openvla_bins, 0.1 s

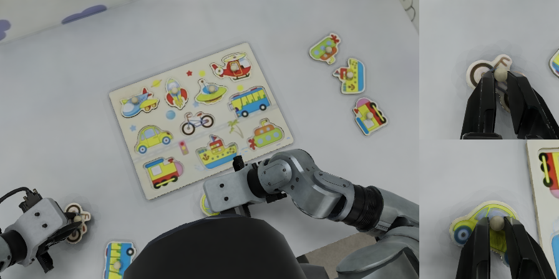R 9 108 666, -64 38 67, -30 -92 24, 12. L -236 142 657, 49 -16 85, 59 78 -20, 12. Camera 712, 0 -24 -97

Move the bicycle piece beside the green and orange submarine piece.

128 128 128 128 128 128 0 128 128 128 128 128 128 0
